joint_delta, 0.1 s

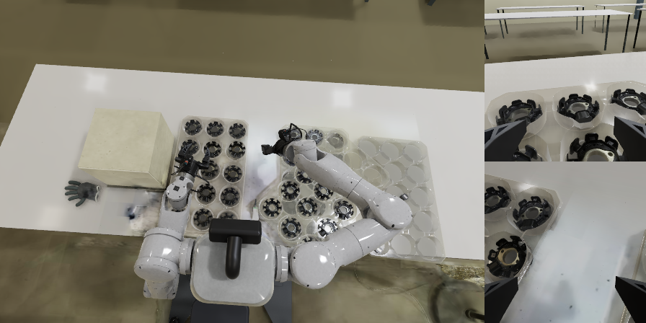R joints 0 -27 -13 -112 115 32 -26, 481 -129 159, 50 39 -77, 41 -89 -18, 80. L joints 113 -80 -92 -124 -8 26 -7, 459 199 127, 95 -17 -28, -18 -98 -1, 80. Camera 1 -10 1201, 35 1 -94, 7 -100 2

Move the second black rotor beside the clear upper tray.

R484375491527585503397500
